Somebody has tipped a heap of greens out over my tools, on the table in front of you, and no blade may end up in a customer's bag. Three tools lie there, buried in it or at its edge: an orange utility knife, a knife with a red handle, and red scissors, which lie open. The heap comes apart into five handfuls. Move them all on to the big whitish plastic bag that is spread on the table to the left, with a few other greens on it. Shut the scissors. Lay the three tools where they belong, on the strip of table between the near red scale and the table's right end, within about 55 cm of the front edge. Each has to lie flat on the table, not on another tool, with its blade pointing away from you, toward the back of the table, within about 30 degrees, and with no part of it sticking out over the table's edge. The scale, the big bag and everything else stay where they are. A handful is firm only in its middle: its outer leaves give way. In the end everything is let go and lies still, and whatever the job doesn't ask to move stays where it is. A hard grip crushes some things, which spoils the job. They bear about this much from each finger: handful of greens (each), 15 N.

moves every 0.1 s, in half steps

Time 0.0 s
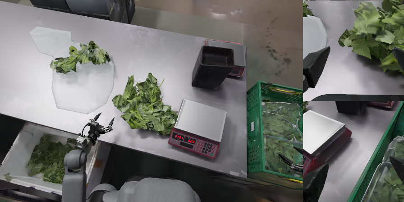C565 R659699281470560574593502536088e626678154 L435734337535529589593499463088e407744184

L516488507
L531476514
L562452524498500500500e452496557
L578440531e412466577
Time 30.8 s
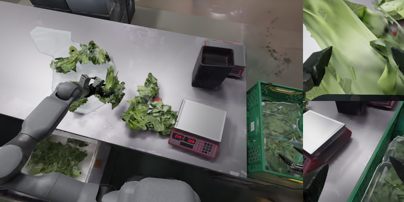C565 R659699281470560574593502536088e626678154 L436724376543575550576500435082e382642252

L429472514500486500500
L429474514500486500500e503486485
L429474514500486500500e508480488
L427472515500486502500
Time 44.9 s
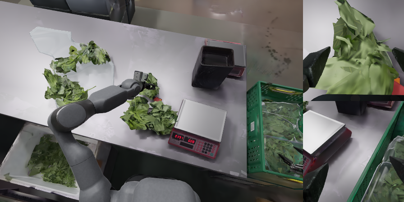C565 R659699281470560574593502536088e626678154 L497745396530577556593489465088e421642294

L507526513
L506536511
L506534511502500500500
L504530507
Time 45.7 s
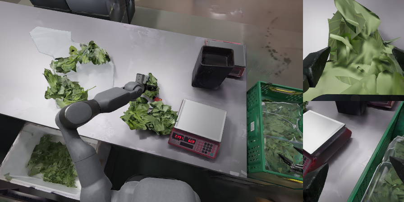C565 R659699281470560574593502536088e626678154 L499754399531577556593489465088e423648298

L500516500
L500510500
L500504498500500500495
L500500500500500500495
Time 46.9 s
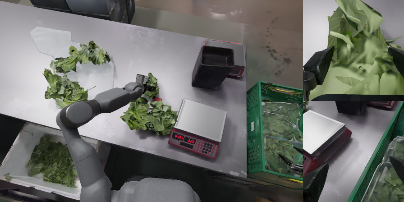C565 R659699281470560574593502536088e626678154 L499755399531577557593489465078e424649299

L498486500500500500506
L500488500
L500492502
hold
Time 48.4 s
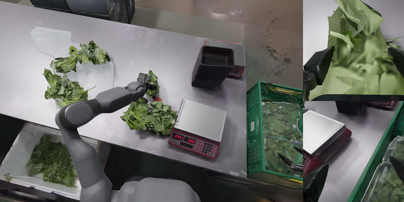C565 R659699281470560574593502536088e626678154 L499748400525575561593498465078e425644297

L467468509504498507500
L446466517
L426478525e452508483
L420492528500496502500e451520488
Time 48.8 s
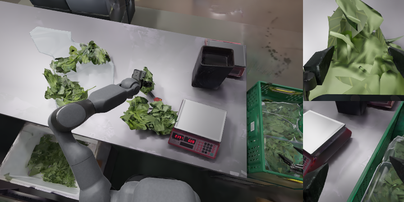C565 R659699281470560574593502536088e626678154 L488742403522575562594501465078e420643294

L435498523
L441500522
L430500526500498500500
L424504526
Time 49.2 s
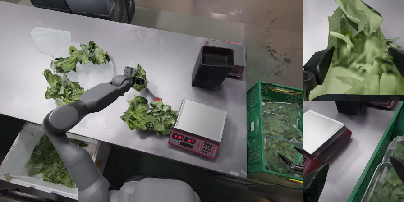C565 R659699281470560574593502536088e626678154 L477742407523575562594500466078e413645292

L426504525
L426504525500496502500e472520493
L426506525e472522493
L431506524
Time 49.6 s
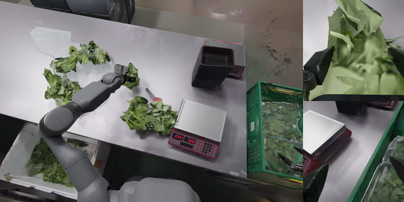C565 R659699281470560574593502536088e626678154 L463742412521575562595500467078e408648290

L436500525500498500500
L430502526
L425508523
L421508524498496500500
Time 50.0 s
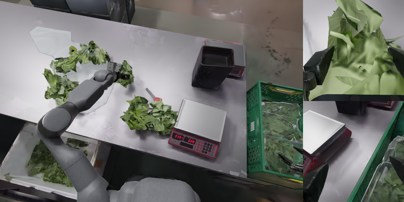C565 R659699281470560574593502536088e626678154 L452742417521575563595500468078e406650290

L423506524
L423506524
L423506524
L423508524498496502500
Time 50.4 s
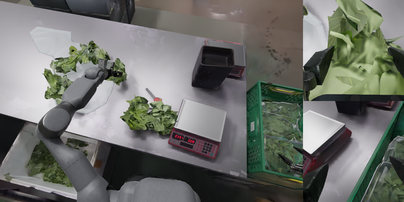C565 R659699281470560574593502536088e626678154 L438742421521575563595499469078e405653290

L421506524498494502500
L421508524
L425508523
L427514521
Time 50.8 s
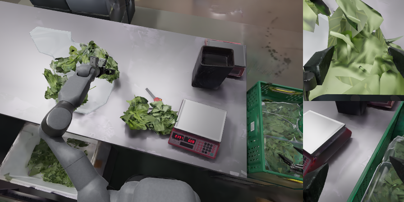C565 R659699281470560574593502536088e626678154 L425742426520575563596499470078e405656291

L435518519500496502500
L438520519
L458516513
L473520508
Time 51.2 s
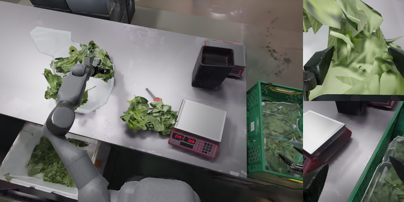C565 R659699281470560574593502536088e626678154 L416745429519575564596499472078e406660293

L487526505
L490532500
L492526500
L494516501
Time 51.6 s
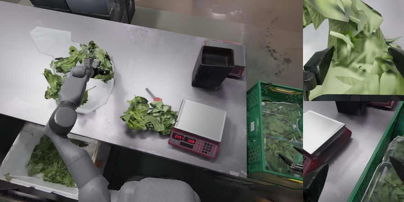C565 R659699281470560574593502536088e626678154 L414749429519575564596500472078e406663294

L496514501
L498516500
L498518498
L500520498
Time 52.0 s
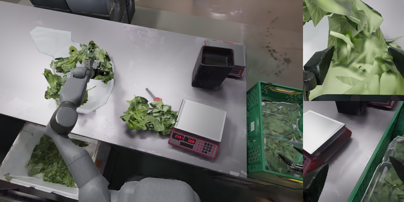C565 R659699281470560574593502536088e626678154 L414752429519575564596500472078e406664295

L500514500e512500508
L500508500498500502514e511498506
L496504499499500504511
L494502499498500502509
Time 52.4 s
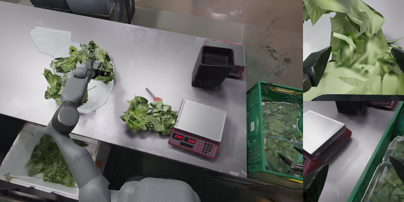C565 R659699281470560574593502536088e626678154 L414753430518575564596500472086e408664296

hold
L498504498
L500506498
L500504498
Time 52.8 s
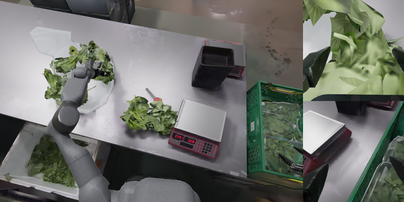C565 R659699281470560574593502536088e626678154 L414753430518575563596500472088e408664296

hold
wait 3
L498480492
L497460486
L507428482502514500500
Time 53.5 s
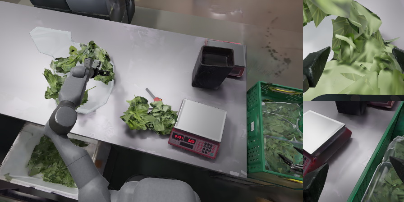C565 R659699281470560574593502536088e626678154 L415748428519576562595501470088e407661294

L516416478502530500500
L524416477502536500500
L524422477502536500500
L536444468502532500500
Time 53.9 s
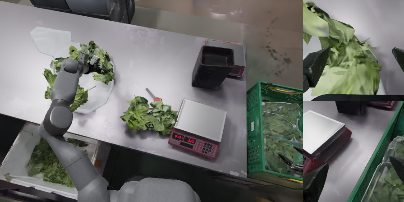C565 R659699281470560574593502536088e626678154 L421733422535576556585500447088e406655291

L544460465502530502500
L542480465500524500500
L541492463500522500500e485494487
L550498455500526500500e480496484
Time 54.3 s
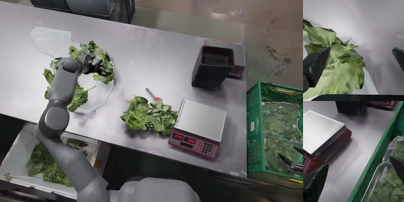C565 R659699281470560574593502536088e626678154 L428730414543576549574502433088e404651289

L561494457501526496500
L565492458501526496500
L562494453500528498500
L556496456500526498500
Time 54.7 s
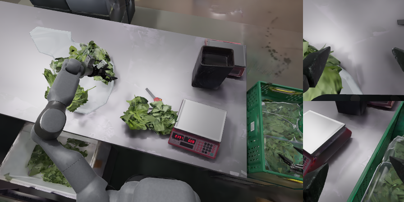C565 R659699281470560574593502536088e626678154 L440730406552576539560501420088e403650287

L557496458502526498500
L560498453502528500500
L556498454500526500500
L558496454500526498500e491504496
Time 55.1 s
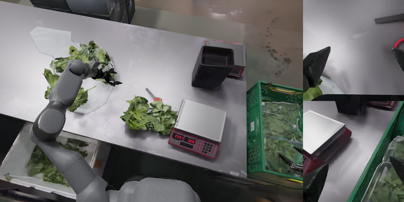C565 R659699281470560574593502536088e626678154 L450730397558576529544501410088e403648286

L560498453500528498500e491506498
L561494457501526496500
L559496457502526498500
L564496452502528500500
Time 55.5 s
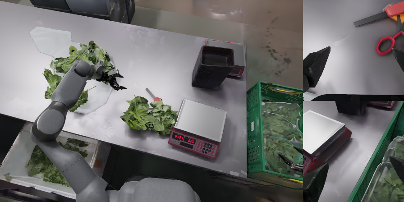C565 R659699281470560574593502536088e626678154 L461730388563576518527501404088e403649286

L561492457502526500500
L562492455500526498500
L562494453500528498500e504506507
L558494456502528498500e503508505
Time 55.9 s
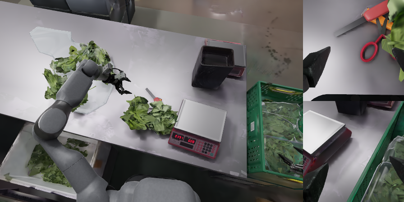C565 R659699281470560574593502536088e626678154 L472730378565576506509501400088e405648288

L562494455502526498500
L562496453502528500500
L562494453500528498500
L558494456500526498500
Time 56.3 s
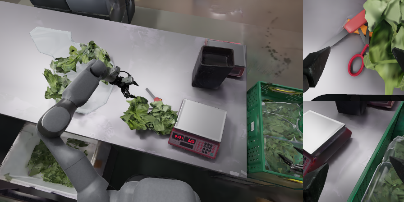C565 R659699281470560574593502536088e626678154 L483730370565576495491501400088e408648290

L558498454500528498500
L558496454502528498500e513508512
L558496454502526500500e513508512
L561494451500526498500
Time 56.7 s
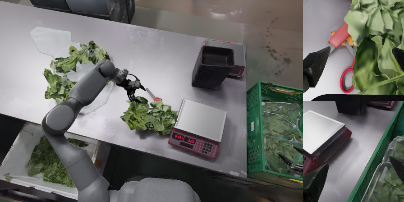C565 R659699281470560574593502536088e626678154 L493730360563576483473501404088e411648292

L561494451500528498500
L558500454502528498500
L558504452502526498500
L559506449500526498500
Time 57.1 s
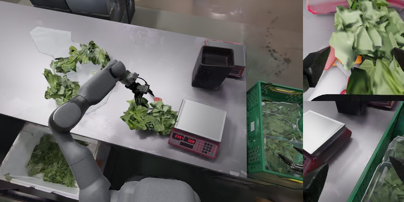C565 R659699281470560574593502536088e626678154 L504731351559576472456501410088e417648296

L554510454500526500500
L545514462500524500500
L537514470500520498500
L528510478500516498500
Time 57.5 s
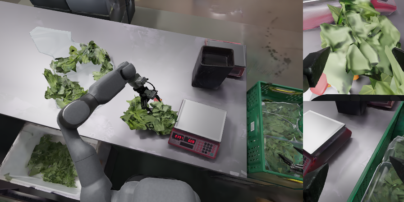C565 R659699281470560574593502536088e626678154 L512734344554576463442501418088e423649299

L520504488502510498500
L516502491502508498500
L514506491502508498500
L516508489500510498500
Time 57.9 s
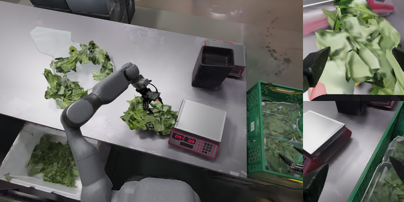C565 R659699281470560574593502536088e626678154 L514736341551576460438501422088e426650300

L514504491500508498500
L515504493502506498500
L513504493502506498500
L513504491500506498500e519494504
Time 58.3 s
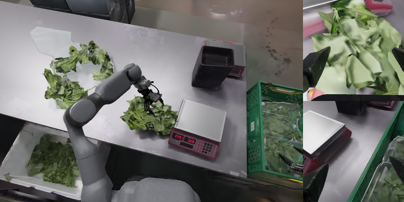C565 R659699281470560574593502536088e626678154 L516737340550575458434502425088e428651301

L511500494e517492503
hold
L498498502
hold
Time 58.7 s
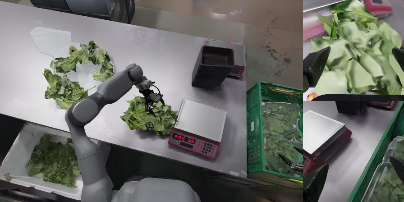C565 R659699281470560574593502536088e626678154 L517738339550575457433501425088e430651302

hold
L507512493
L513526485498500502500
L514536479
L514538479496502503500
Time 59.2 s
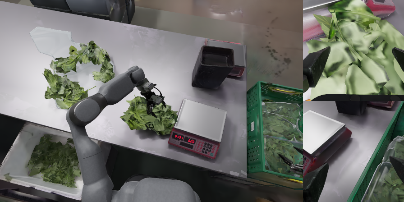C565 R659699281470560574593502536088e626678154 L519742337549576457434501425088e431651302

L507524484
L504522491
L503524495
L501520494
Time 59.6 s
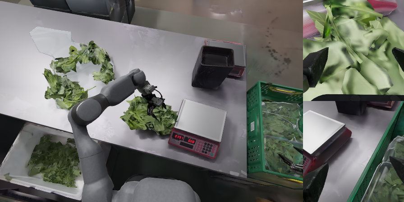C565 R659699281470560574593502536088e626678154 L520746336549575456433500425088e432653303

L501518494
L504516497
L503518495
L502514498
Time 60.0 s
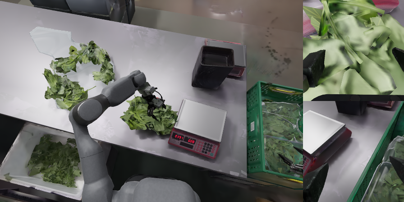C565 R659699281470560574593502536088e626678154 L520749336549575456433500426088e432654304

L502508498500500500495
L502504498500500500495
L502502498500500500491
L500502498500500500491
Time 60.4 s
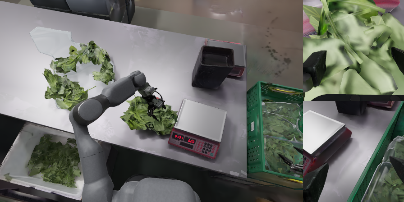C565 R659699281470560574593502536088e626678154 L520749335549575456433500425082e432654304

L500502498500500500491
L500502498498500500491
L500502498498500500495
L500502498500500500495
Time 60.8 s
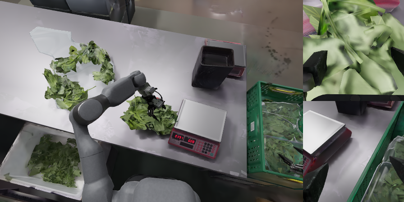C565 R659699281470560574593502536088e626678154 L520749335549575456433500425081e432654304

L504494499500500500495
L506488499500502500506
L506488499
L506490501
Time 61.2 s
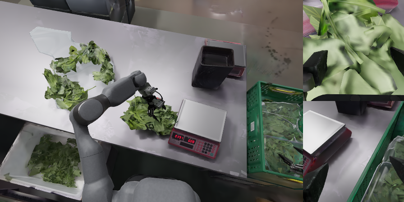C565 R659699281470560574593502536088e626678154 L520749335548576455433499426080e432654304

L504492501
L504492501
L504494501
L502496502500498500506
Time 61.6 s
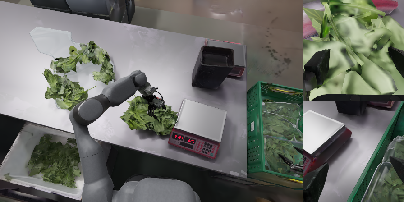C565 R659699281470560574593502536088e626678154 L521748335548575455433499426077e432654304

L500498502500498500506
hold
L500500500500500500506
hold
